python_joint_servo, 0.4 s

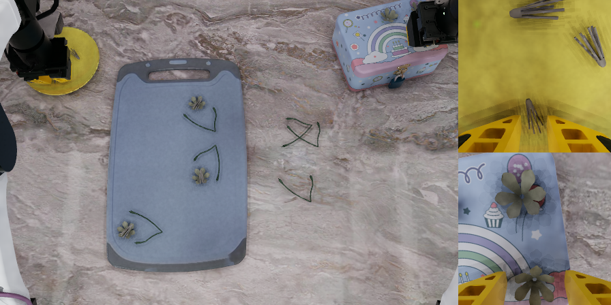R joints -5 134 122 -62 -3 -10, 519 -344 90, 27 2 -96, 10 -100 0, 44. L joints 4 142 121 -68 1 -1, 481 339 19, 1 0 -100, 8 -100 0, 19. Camera -1 -10 871, 36 2 -93, 1 -100 -2
right.servo_j([-0.095, 2.344, 2.122, -1.075, -0.055, -0.180])
right.gripper.move(0.044)
left.servo_j([0.076, 2.470, 2.118, -1.193, 0.014, -0.009])
left.gripper.move(0.019)

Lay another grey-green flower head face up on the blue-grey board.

left.servo_j([0.076, 2.472, 2.129, -1.176, 0.016, -0.018])
